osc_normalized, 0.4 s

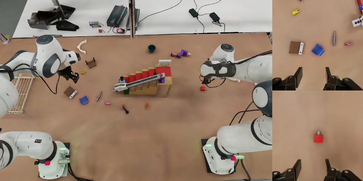R 453 -487 124, 1 2 -100, -99 13 0, 53. L 380 374 288, 0 0 -100, -37 -93 0, 51. Camera -157 -10 1206, 44 0 -90, -2 -100 -1

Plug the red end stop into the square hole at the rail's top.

[0.001, -0.044, -0.137, -0.002, 0.012, -0.037, -0.20, 0.000, 0.000, 0.000, 0.000, 0.000, 0.000, -0.18]
